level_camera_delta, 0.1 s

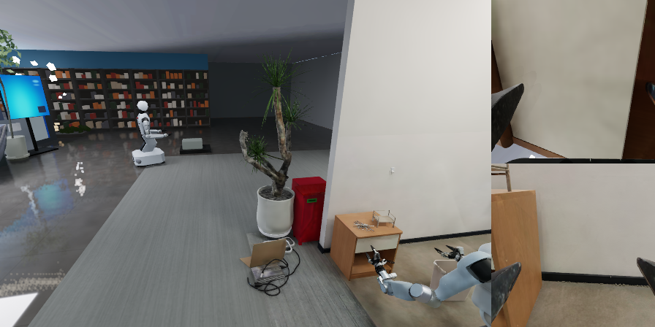R 1461 1148 1468, -20 4 98, 98 -7 21, 101. L 978 1235 1555, -15 -41 90, -6 91 40, 101. Camera 1481, 0 32 95, 100 0 0

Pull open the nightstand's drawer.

L498496508500500500500
